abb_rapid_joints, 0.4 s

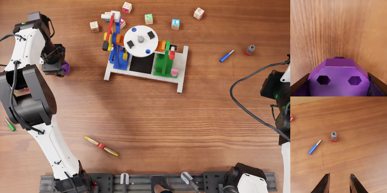R joints -18 55 49 -32 0 0, 297 -343 237, 75 -23 -62, -30 -96 0, 23. L joints 14 131 104 -64 -1 -78, 421 357 37, 0 0 -100, 100 3 0, 58. Camera 37 35 886, 30 0 -95, -1 -100 -1
T_ROB_R: MoveAbsJ [-17.9,54.8,48.6,-31.8,-0.4,-0.3], vmax, fine, tool0;
T_ROB_R: g_MoveTo 22.8;
T_ROB_L: MoveAbsJ [13.7,130.5,103.5,-63.6,-0.8,-78.1], vmax, fine, tool0;
T_ROB_L: g_MoveTo 58.0;

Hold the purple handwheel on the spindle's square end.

T_ROB_R: g_MoveTo 22.1;
T_ROB_L: MoveAbsJ [13.5,129.4,106.3,-67.8,-0.8,-77.8], vmax, fine, tool0;
T_ROB_L: g_MoveTo 45.0;
